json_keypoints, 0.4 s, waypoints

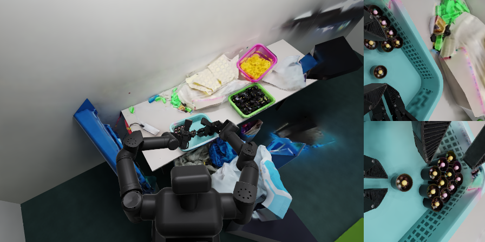R 598 -99 35, 16 60 -79, 97 -24 1, 17. L 578 -24 122, 70 -19 -69, -26 -96 0, 69. Camera -103 25 1388, 51 0 -86, 1 -100 0
{"right": {"points": [579.0, -170.9, 129.3, 579.9, -94.8, 34.7, 615.5, -103.6, 35.1]}, "left": {"points": [494.3, -1.8, 204.8, 565.9, -67.4, 121.4, 589.5, 18.6, 121.7]}}

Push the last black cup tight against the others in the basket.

{"right": {"points": [583.4, -145.8, 122.1, 584.2, -69.8, 27.5, 619.5, -78.8, 27.6]}, "left": {"points": [469.9, 51.4, 221.6, 541.4, -14.7, 138.4, 565.4, 71.7, 138.6]}}
